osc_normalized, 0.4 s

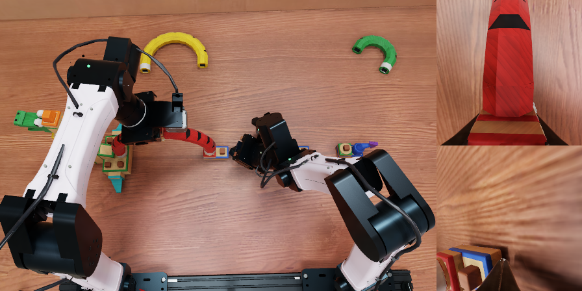R 321 -9 21, 35 62 -71, -20 -69 -70, 0. L 318 160 175, 2 -26 -97, -100 -1 -1, 31. Camera 19 24 908, 34 1 -94, -2 -100 -1

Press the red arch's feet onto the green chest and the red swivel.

[0.006, 0.008, 0.007, 0.005, -0.001, 0.003, 1.00, 0.010, 0.011, -0.112, 0.015, 0.087, 0.000, 1.00]
